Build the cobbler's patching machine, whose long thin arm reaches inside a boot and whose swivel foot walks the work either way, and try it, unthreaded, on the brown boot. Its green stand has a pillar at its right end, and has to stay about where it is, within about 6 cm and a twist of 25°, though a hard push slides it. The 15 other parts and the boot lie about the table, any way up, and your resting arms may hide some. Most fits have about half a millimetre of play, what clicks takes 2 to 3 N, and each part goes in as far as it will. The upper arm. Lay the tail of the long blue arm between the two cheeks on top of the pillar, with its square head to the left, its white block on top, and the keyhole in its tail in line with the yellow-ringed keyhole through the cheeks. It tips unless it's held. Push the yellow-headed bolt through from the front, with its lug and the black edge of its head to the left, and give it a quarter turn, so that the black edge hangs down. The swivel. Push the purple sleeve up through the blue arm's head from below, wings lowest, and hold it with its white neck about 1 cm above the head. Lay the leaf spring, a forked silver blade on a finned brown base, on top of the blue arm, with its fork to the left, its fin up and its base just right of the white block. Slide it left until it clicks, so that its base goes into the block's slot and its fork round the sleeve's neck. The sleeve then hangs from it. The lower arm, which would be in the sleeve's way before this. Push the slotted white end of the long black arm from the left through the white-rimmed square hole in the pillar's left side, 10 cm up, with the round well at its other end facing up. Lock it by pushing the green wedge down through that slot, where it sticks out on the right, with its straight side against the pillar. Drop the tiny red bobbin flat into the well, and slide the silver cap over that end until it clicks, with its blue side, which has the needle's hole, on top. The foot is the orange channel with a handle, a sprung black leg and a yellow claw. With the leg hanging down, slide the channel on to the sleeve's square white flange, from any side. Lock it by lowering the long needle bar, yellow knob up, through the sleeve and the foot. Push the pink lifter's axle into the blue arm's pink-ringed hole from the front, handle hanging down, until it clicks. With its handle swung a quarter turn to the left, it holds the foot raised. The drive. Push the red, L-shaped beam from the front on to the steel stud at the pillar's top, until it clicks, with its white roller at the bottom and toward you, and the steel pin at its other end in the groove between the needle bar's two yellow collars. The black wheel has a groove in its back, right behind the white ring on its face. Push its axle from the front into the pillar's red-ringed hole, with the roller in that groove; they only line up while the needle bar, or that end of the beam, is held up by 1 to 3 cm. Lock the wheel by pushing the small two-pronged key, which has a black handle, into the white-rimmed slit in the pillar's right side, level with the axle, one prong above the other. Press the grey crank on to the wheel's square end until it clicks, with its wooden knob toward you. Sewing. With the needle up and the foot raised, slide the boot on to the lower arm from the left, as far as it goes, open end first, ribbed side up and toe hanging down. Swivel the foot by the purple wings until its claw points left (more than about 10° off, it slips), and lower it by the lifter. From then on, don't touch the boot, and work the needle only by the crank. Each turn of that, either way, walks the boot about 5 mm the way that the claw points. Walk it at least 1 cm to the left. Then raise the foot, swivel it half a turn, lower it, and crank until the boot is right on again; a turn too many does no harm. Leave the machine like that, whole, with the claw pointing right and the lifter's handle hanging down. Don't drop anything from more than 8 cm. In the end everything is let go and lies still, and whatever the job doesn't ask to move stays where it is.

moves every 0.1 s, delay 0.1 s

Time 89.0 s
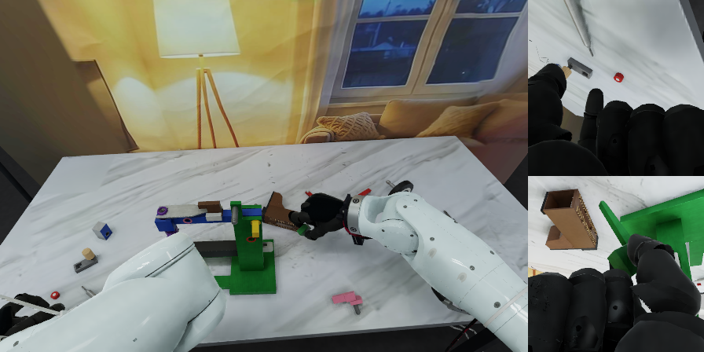C544 R520645354442579478549513414012e597601264 L384655312536556575408532521033e471586287

R494493500493508508491 L470519514501506512500e488542472
R493492500493508508491 L472521513501508513500
R493492499491509508491 L471520514501507513500
R494492499492508507491 L474517512501506511500
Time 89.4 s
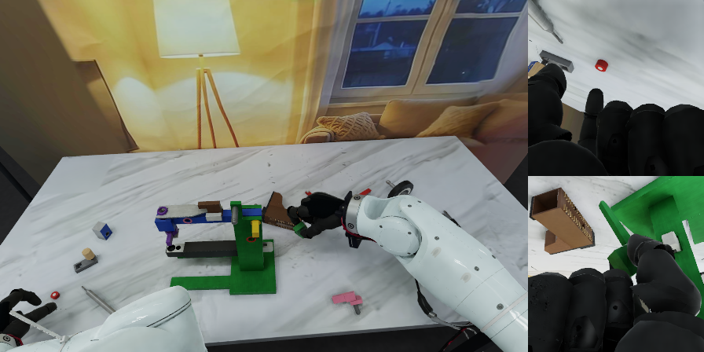C544 R518642354432569477537506407012e596603262 L372663316532562572405516529033e465599278

R493491500492509509491 L478514511501506509500
R492490500490511511491 L479513510501505509500
R491490499489511511491 L487506507501503505500
R490489498489511511491 L496501504e494499503
